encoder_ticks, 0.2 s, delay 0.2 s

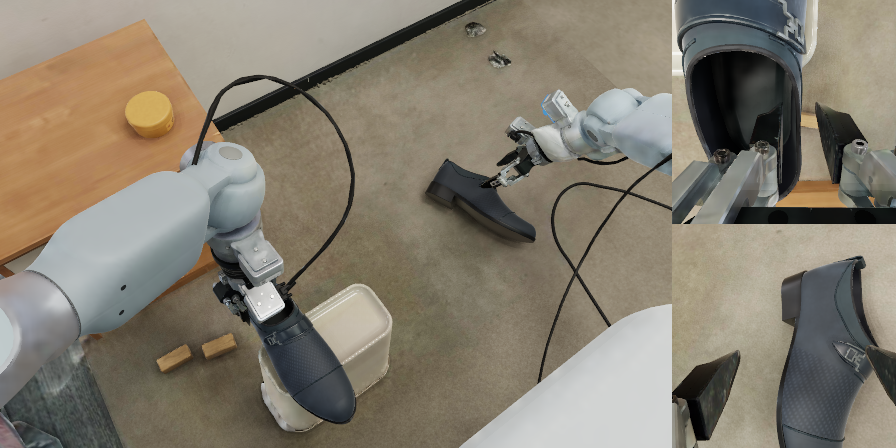R joints -6 23 -74 49 80 -9 -43, 463 -553 171, 39 34 -86, 34 -92 -20, 82. L joints -42 -78 96 -85 -16 -26 69, 414 40 352, -19 11 -98, -2 99 12, 22. Camera 121 86 1202, 37 -26 -89, -56 -83 0
1976,2305,1201,2602,2954,1941,1557,82,1565,1164,3140,1076,1871,1754,2833,22

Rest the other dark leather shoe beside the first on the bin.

1964,2271,1213,2680,2993,1934,1668,91,1521,1173,3120,1068,1826,1742,2872,23
